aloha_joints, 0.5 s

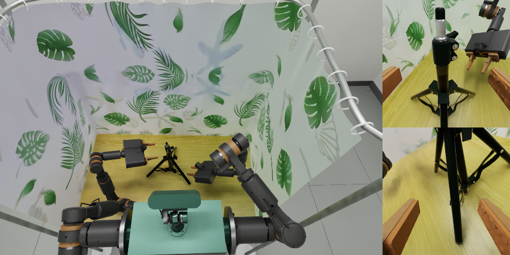R joints 22 126 -91 -108 136 -71 33, 352 -55 149, 27 85 -46, 84 -44 -33, 48. L joints -111 -106 103 -139 -51 103 21, 406 135 290, 25 -93 -26, -97 -26 -1, 72. Camera -158 -48 1303, 57 -1 -82, -2 -100 0
[-1.933, -1.843, 1.794, -2.430, -0.895, 1.801, 0.359, 1.00, 0.389, 2.191, -1.583, -1.881, 2.381, -1.239, 0.573, 0.66]

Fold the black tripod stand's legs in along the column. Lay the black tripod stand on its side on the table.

[-1.934, -1.839, 1.789, -2.430, -0.896, 1.803, 0.355, 1.00, 0.239, 2.133, -1.619, -1.797, 2.331, -1.250, 0.420, 0.64]
